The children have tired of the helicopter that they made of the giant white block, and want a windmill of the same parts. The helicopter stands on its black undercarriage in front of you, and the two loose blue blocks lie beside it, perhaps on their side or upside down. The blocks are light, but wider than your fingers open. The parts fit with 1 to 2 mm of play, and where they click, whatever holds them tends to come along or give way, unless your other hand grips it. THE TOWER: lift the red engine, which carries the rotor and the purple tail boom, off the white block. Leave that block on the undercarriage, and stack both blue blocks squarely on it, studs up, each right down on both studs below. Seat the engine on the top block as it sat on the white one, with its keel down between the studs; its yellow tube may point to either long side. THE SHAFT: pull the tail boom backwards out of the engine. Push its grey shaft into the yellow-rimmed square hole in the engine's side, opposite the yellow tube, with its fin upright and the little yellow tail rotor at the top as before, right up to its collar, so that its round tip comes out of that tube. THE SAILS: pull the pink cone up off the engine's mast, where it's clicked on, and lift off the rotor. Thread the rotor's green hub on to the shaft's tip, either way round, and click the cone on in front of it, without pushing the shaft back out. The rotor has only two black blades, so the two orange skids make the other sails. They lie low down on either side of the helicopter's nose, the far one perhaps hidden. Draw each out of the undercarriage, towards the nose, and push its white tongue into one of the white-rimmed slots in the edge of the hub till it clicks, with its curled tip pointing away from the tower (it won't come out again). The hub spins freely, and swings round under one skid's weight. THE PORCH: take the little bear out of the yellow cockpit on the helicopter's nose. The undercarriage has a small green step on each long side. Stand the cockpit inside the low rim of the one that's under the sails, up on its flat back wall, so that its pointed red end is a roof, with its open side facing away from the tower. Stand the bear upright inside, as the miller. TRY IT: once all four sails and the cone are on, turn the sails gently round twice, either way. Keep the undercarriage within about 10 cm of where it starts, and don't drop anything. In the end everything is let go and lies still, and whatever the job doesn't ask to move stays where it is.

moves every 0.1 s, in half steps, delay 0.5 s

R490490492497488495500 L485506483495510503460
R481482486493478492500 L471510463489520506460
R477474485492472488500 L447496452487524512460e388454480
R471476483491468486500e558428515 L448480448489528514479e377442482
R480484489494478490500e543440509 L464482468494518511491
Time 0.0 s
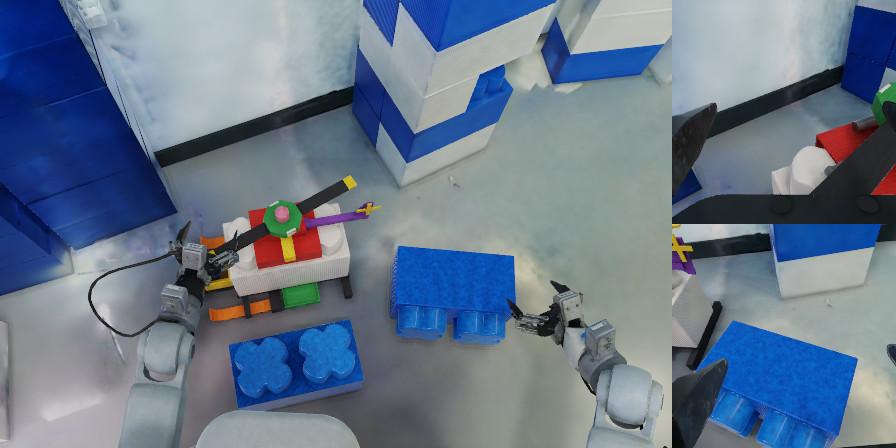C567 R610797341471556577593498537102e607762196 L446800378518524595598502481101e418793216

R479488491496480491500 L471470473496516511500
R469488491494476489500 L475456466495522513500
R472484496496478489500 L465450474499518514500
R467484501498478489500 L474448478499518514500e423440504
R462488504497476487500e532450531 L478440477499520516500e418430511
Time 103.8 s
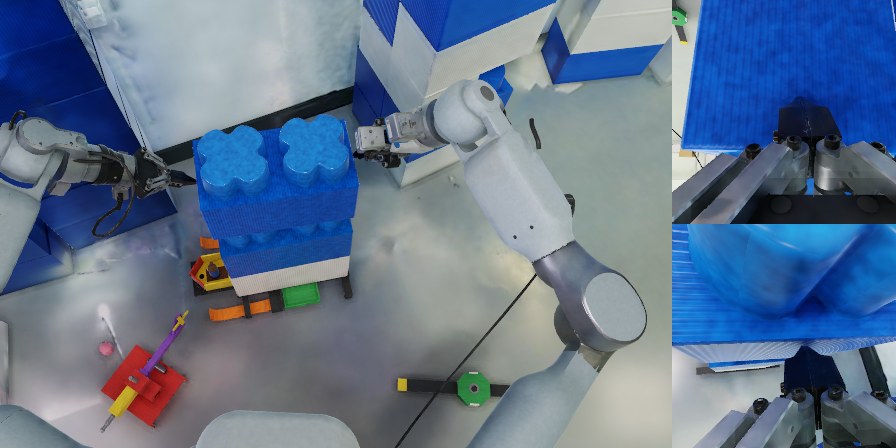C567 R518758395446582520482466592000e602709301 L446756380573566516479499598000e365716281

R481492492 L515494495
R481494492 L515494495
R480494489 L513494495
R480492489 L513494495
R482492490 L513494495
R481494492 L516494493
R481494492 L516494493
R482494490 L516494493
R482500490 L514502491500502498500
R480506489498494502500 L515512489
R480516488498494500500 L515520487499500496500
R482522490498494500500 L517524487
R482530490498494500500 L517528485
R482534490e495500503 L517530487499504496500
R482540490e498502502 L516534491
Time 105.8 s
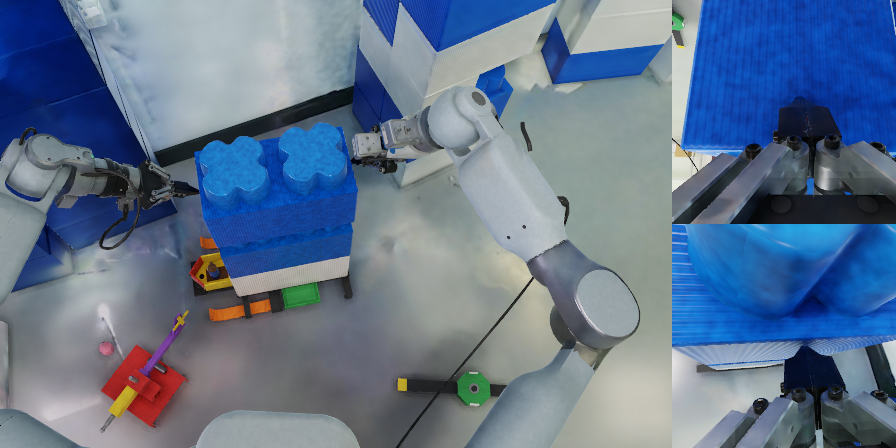C567 R518767395447583518480467592000e601711302 L446767379573566517477500597000e364719279

R484516490 L517510496
R484512490 L515506497
R484510490 L515504497
R484512490 L517506498
R484514490 L517506498
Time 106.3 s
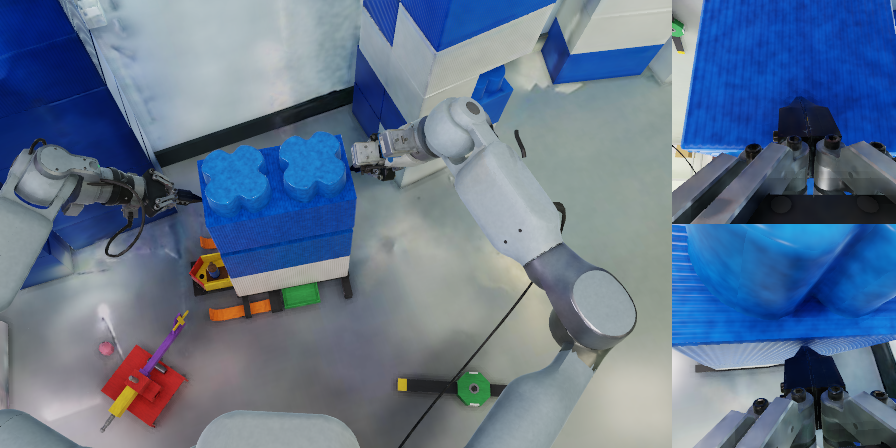C567 R518773395447583518480467592000e601713302 L446774379573566517477500597000e364720278

R484508490 L517500496
R484500490 L515494495
R484496490 L515494495
R484496490 L515494495
R484496490 L515494495
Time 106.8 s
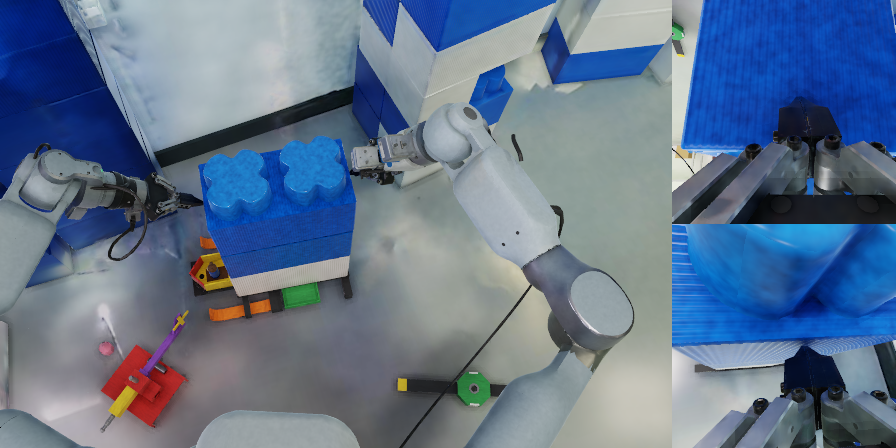C567 R518777395447583518480467592000e601714302 L445778379573566517477500597000e364721279

R482496490 L515494495
R482496490 L515494495
R482496490 L515494495
R482496490 L515492495
R484496490 L515492495
R484496490 L515494495
R482496490 L515494495
R482496490 L515492495
R482496490 L515492495
R487496493 L513494499
R491498496 L510496500
R496500499 L504496501
R504500501 L498498500
R514500503 L486498497
R525500505 L475498495
R541492509 L459492489
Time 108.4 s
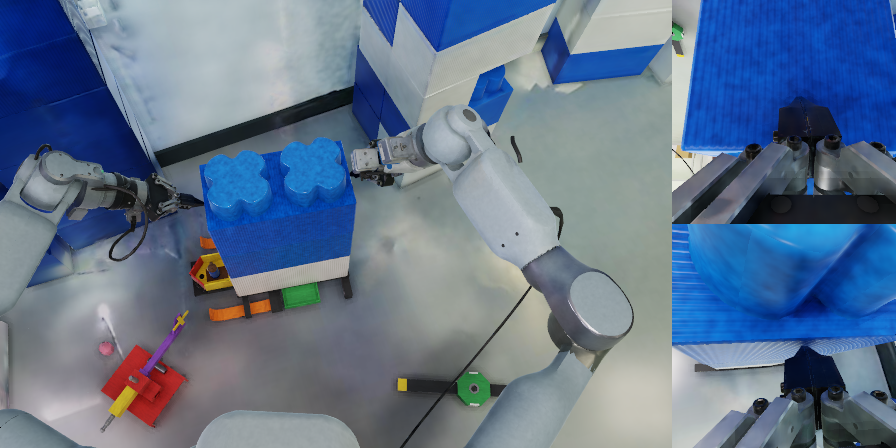C567 R518777395447583518479467592000e601715302 L446778379574566517478500597000e364721279

R551482509 L450484487
R541476499500504510500 L455506474499494504540
R528474486500506520500 L463532461497488505540
R516488481501504516500 L483536457495492503540
R513492478498504518500 L487538454495494503540
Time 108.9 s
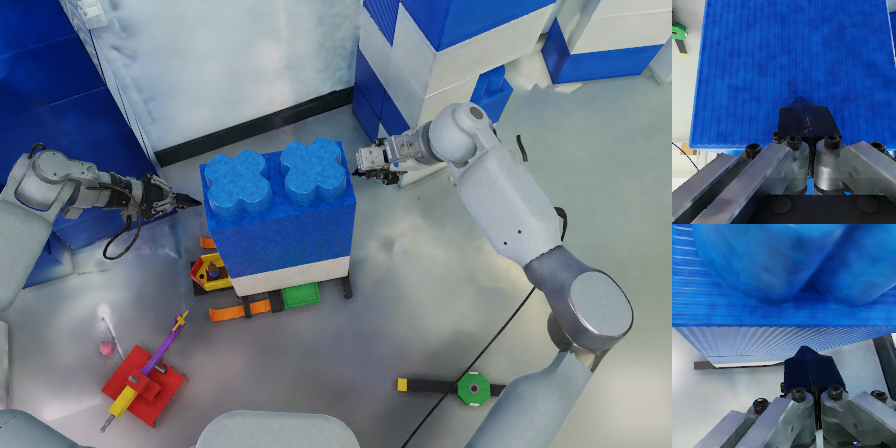C567 R522778396446583516478467592000e603715301 L442777378575565516479500598000e363721277

R510484473497504522500 L482542453497490505531
R524486474497506524500 L473550443494488507519
R512492482499502514500 L488532459495494503506
R512492482499502514500 L488532461495494503500
R509484475500504520500 L481540455495490503500
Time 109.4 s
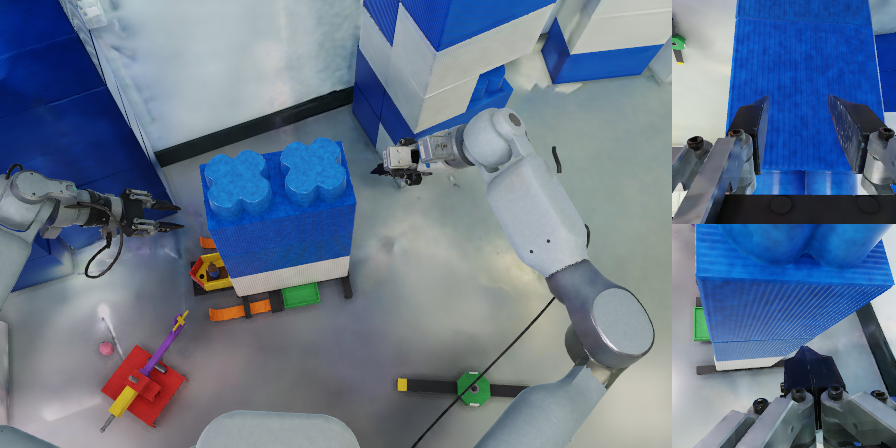C567 R528772393436575518486465593000e609717295 L433782371571567520472501596051e359719267

R524486474497506524500 L471552443493486505500
R512494480499502516500 L488534461495492503500
R512492482499502514500 L488532461495494503500
R513484476498504520500 L481538455497490505500
R522484474497506524500 L471550443494488507500
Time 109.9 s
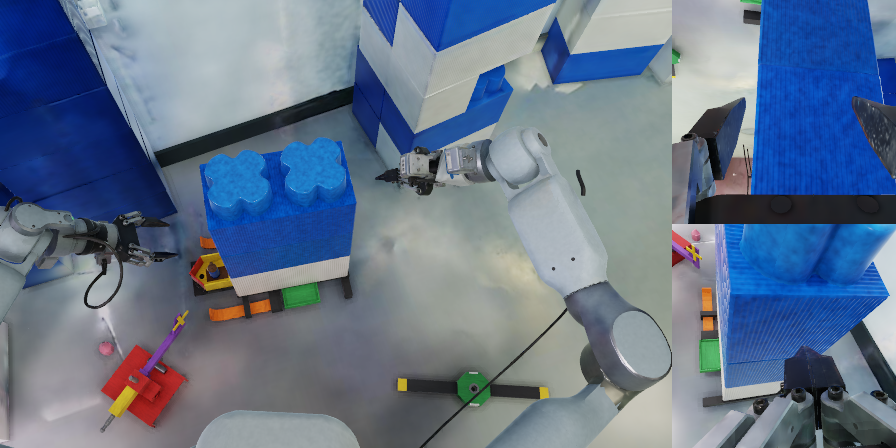C567 R532769388425562520496465594000e615721287 L426792361566571525463502593069e356717257

R512494482499504514500 L490532459496494501500
R512494482499504514500 L490532461496492501500
R511484476498502520500 L479540455495488505500
R522488472497504524500 L474550441492488507500
R512494482499504514500 L488532461495494503500
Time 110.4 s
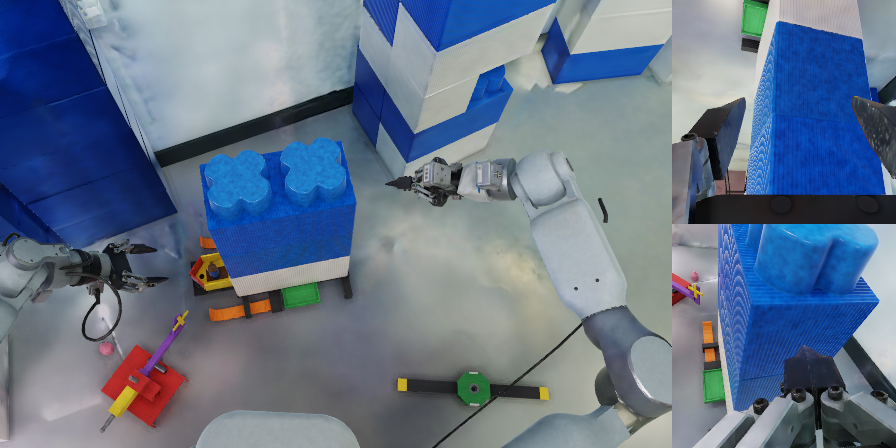C567 R536765383415548522506467594000e621724279 L420802351559575529454502589069e354713247

R514494483497504514500 L488532461496492501500
R513482476497504522500 L481540457497488503500
R522488472497504524500 L474552441493486505500
R512496480499502514500 L488532459495492503500
R510494482499502514500 L486530460495492503500
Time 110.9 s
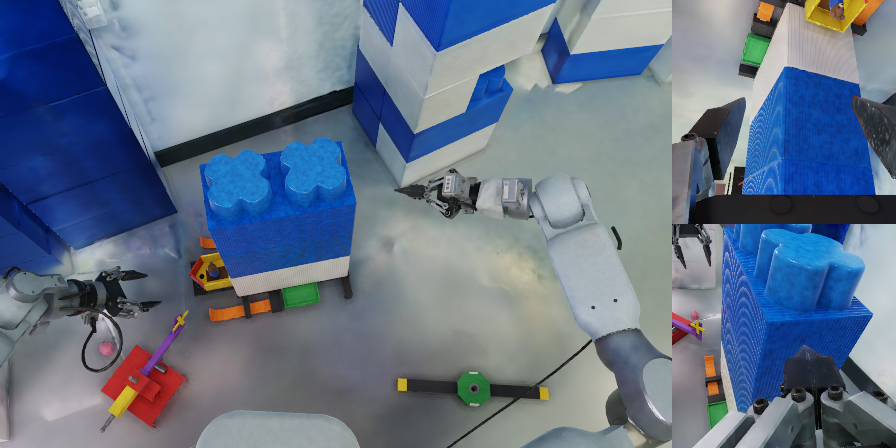C567 R540763379410535525514470594000e624727271 L415811342554578531447503585069e354710240

R513482476498504520500 L481538457495490503500
R522488472497506522500 L473552443493488505500
R512494480499504514500e505514475 L486532460495492503500
R510496482497502514500e503516478 L486532460495492503500
R513484476497504522500 L479538457497488503500
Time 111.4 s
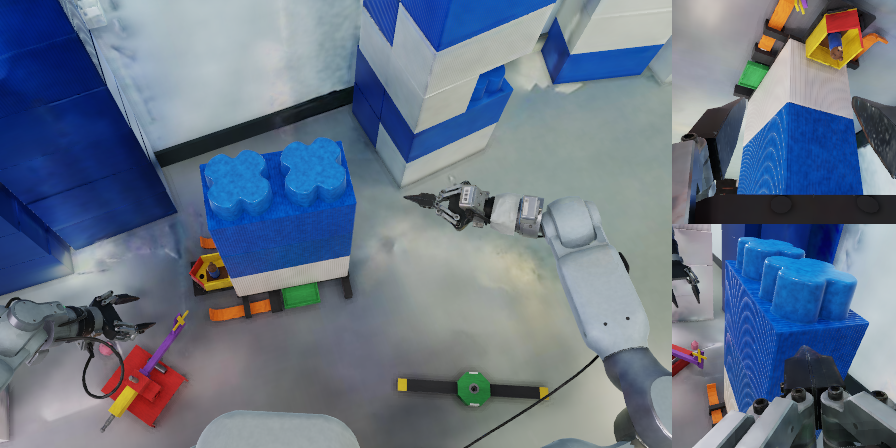C567 R543758374406519527522474594000e627728264 L410819334548580535439502579069e354706235

R520486472497504524500 L474550441493486505500e502480500
R512496480497502514500 L487532458495492503500e501484506
R510494482499502514500 L488530463495494503500
R515482477500504520500 L478538458497488505500
R518488471497504522500 L471550443495486505500
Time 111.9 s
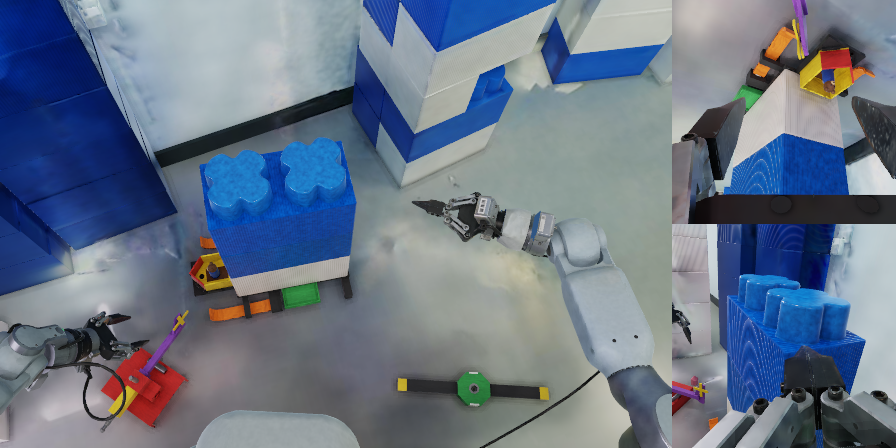C567 R548754368405501532531481593000e628731258 L403831322540584537430502572069e354703233

R511494480497502514500 L485532456494492501500
R508496483497502512500 L482532461495492503500
R510488482499504516500 L475538462497488505500
R511494480499502514500e500512480 L478544448493488505500
R506496483498500510500e499514484 L484534460495492503500
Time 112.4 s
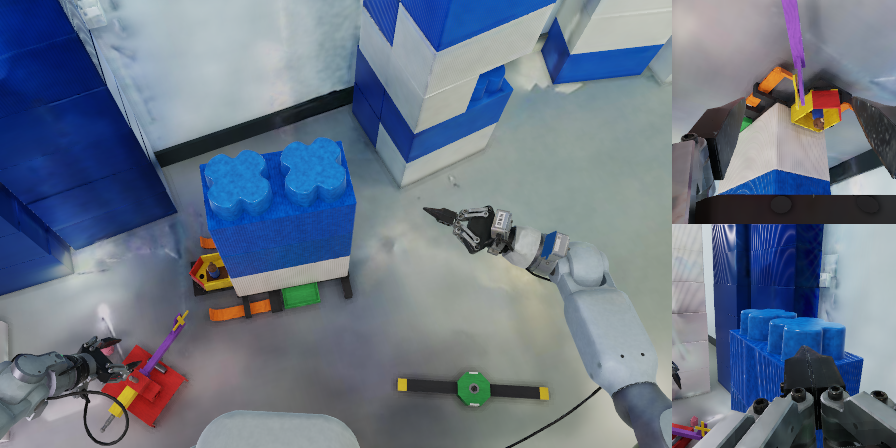C567 R552751363407486535537488592000e630731252 L397840312534586538424501565069e354701234

R504496493499500506500 L486526468498494502500
R499498494 L487524473496494501500
L489520477495494503500
L491516484
L494512482498496502500
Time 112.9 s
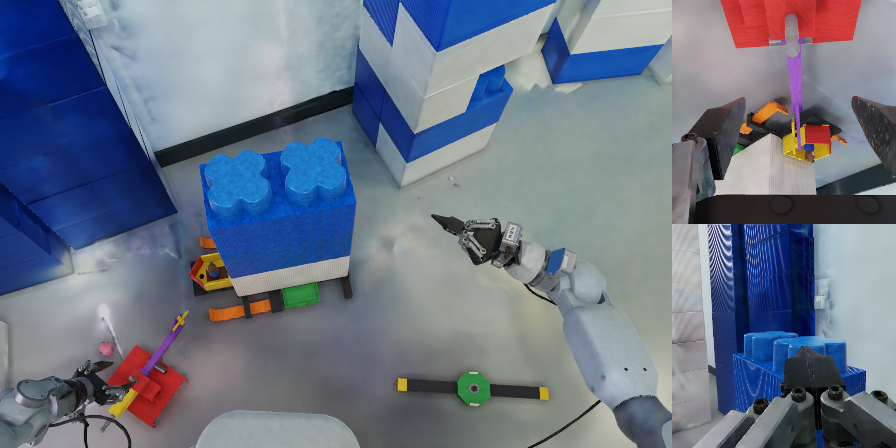C567 R554749360410477537540493591000e630732249 L393847305528588538420500560069e354702235

L493512484
L495510487498496500500
L495512487
Re497512493 L494510489500496502500
Re497512493 L496506491
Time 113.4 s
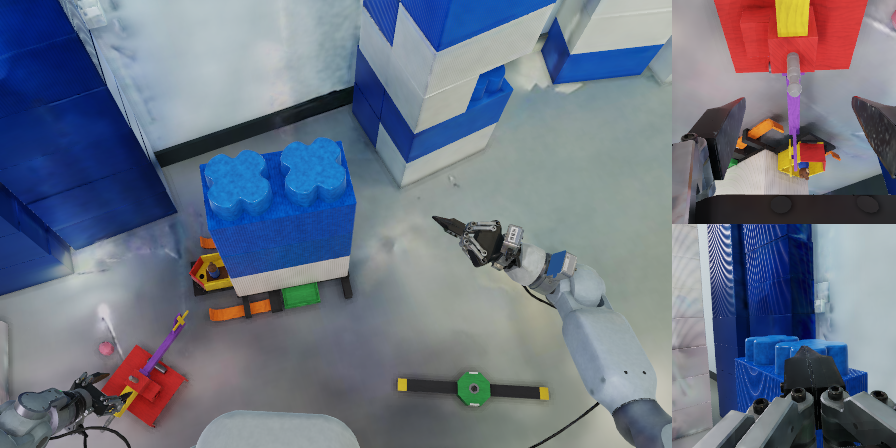C567 R554749360410476537540494592000e630733248 L390852300525589537417499556069e354703236

L503502495
L505500497
L503500497
L503500497
hold
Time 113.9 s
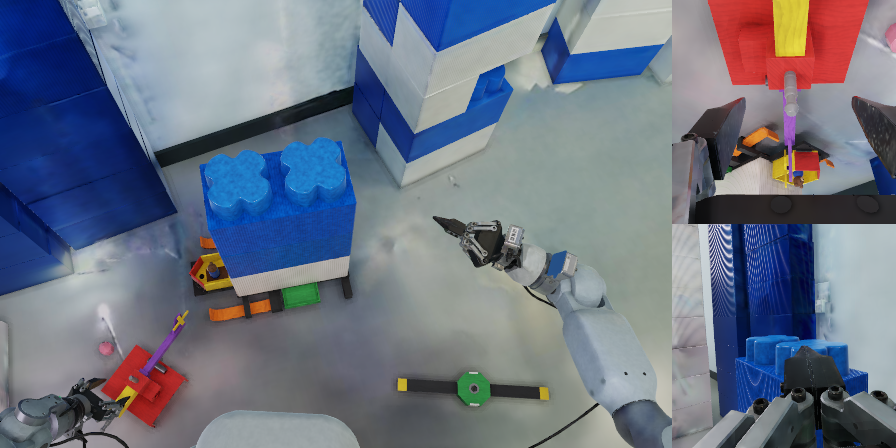C567 R554749359410476537540493592000e630734248 L388854298523590538416498554069e354703237

hold
hold
hold
L504524509
L510546519498500500500
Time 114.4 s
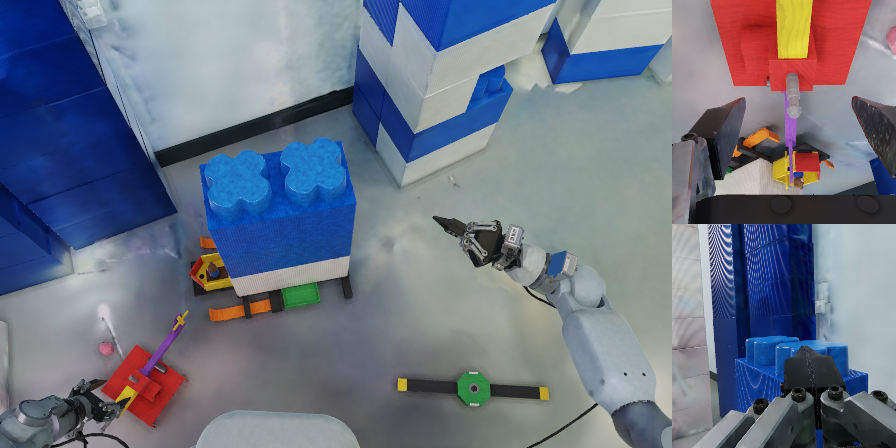C567 R554749359410476537540493592000e630734247 L389854298523590538416499554069e354703237

L513558523
L506552522
L505542515
L498522508
L498518508
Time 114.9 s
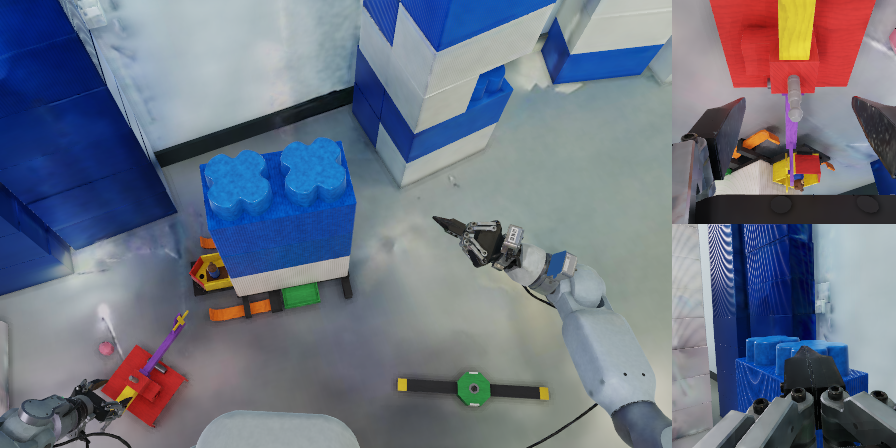C567 R554749359410476537539493592000e630734247 L391860300524590537416500554069e354707240

L500522508
L504522509
L500518508
L498516508
L501516506
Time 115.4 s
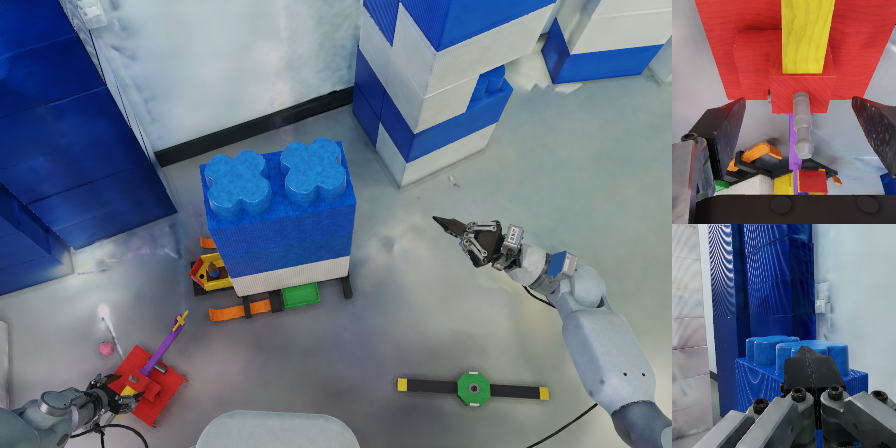C567 R554749359410476537539493592000e630734247 L392867303523590537416500554069e354715247

L499514506
L501514506
L499510506
L499506504500502500461
L496502501500502500461
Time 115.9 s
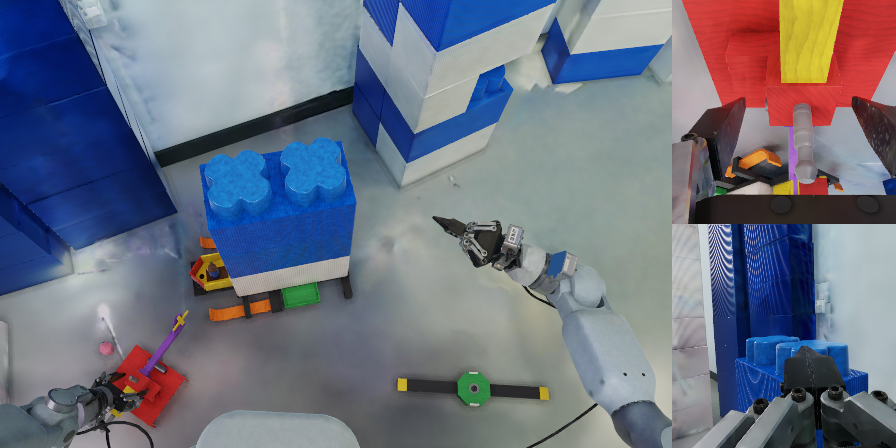C567 R554749359410476537539493592000e630734247 L394871305524590537416500554069e355719249

L498500502500500500471
L500500502500500500487
L500500502500500500487
L500500502500500500487
hold
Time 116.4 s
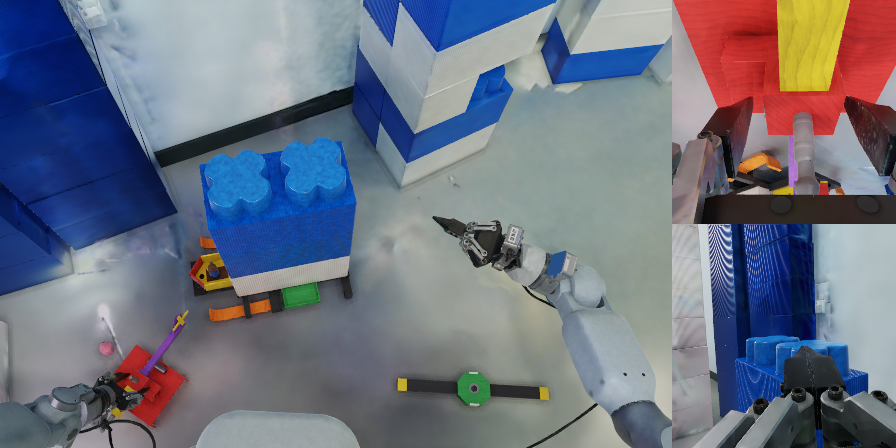C567 R554749359410476537539493592000e630734247 L394873306524590536416500555044e355720251

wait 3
L500484502
L500466502
L503442507502496498490
L511426515504494499490
L520418523505484497490
L526416532506476493490
L530410539506470491490
L532404542504466489490
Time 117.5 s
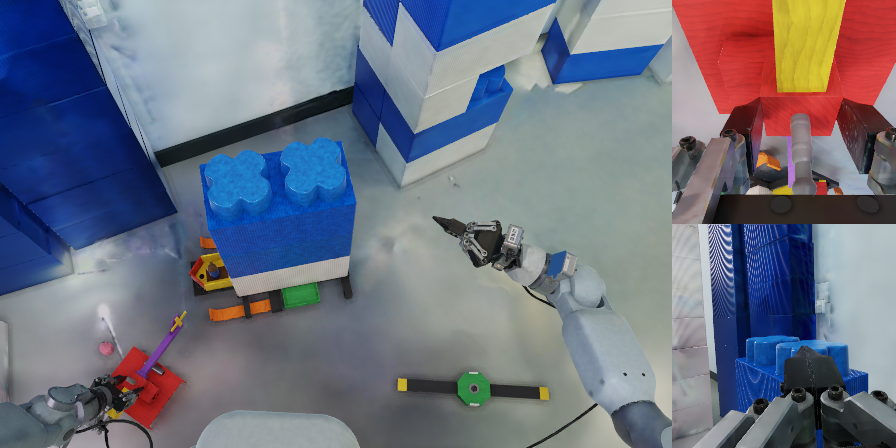C567 R554749359410476537539493592000e630734247 L393868304523591536416500554044e354716247

L534392542503470486490
L532384542503474486490
L522378540503478486490
L521374533503484486490e518440445
L518372530503486486490e522436443
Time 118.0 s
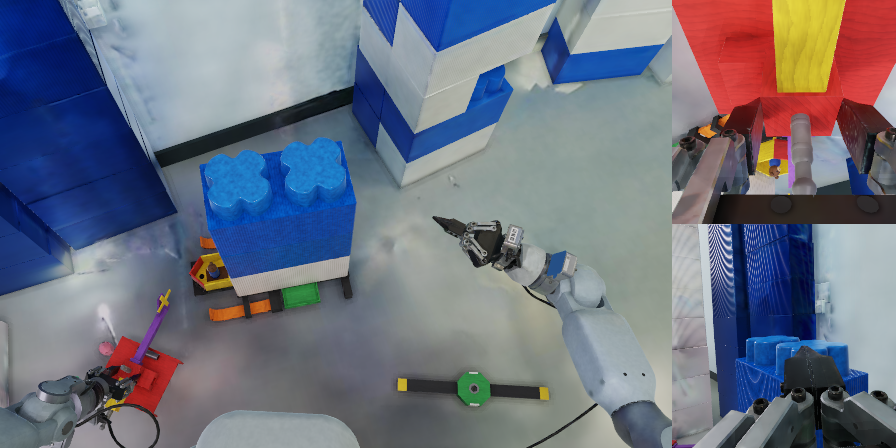C567 R554749359410476537539493592000e630734247 L397846310518589542405505530044e355703235

L517374524501488488490
L516376520501490488490
L516372522502490490490
L516372522502488492490
L518374522504486493490e536452455
